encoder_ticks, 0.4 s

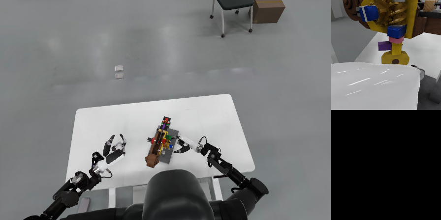R joints 22 -28 48 95 -65 12 -15, 374 -54 134, -21 95 -21, 98 22 0, 76, tips -63 118 188, -70 206 192, -55 135 143, -77 133 138, -98 136 136. L joints 15 74 -76 -121 -116 -8 44, 348 214 416, 82 -6 58, 21 -89 -40, 24, tips 25 135 191, 31 178 202, 30 137 150, 52 135 148, 72 138 148. Camera 2 -7 1229, 50 -1 -87, -6 -100 -2
2295,1727,2593,3126,1305,2181,1883,76,-63,118,188,-70,206,192,-55,135,143,-77,133,138,-98,136,136,2224,2895,1179,673,734,1960,2546,24,25,135,191,31,178,202,30,137,150,52,135,148,72,138,148

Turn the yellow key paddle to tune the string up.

2308,1747,2593,3109,1307,2174,1878,80,-63,118,188,-70,206,192,-55,135,143,-77,133,138,-98,136,136,2224,2895,1179,673,734,1960,2546,26,25,136,191,30,178,202,30,137,150,52,135,148,72,138,148
